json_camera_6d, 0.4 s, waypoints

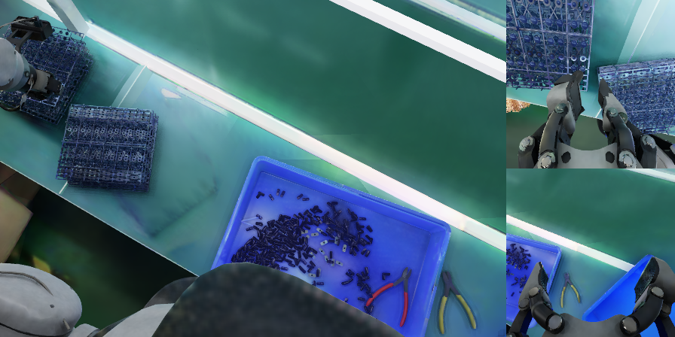R 555 162 659, 8 -65 76, 99 11 -1, 121. L -434 -174 916, 4 1 100, 98 18 -4, 18. Camera 977, 0 -25 -97
{"right": {"position": [0.555, 0.162, 0.659], "rotation": [0.077, -0.752, -0.655, 0.994, 0.109, -0.009], "gripper": 0.121}, "left": {"position": [-0.434, -0.174, 0.916], "rotation": [0.177, -0.984, 0.002, 0.983, 0.176, -0.042], "gripper": 0.018}}

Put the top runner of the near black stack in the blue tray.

{"right": {"position": [0.555, 0.162, 0.659], "rotation": [0.077, -0.752, -0.655, 0.994, 0.109, -0.009], "gripper": 0.121}, "left": {"position": [-0.343, -0.073, 0.906], "rotation": [0.074, -0.997, 0.005, 0.997, 0.074, -0.017], "gripper": 0.018}}
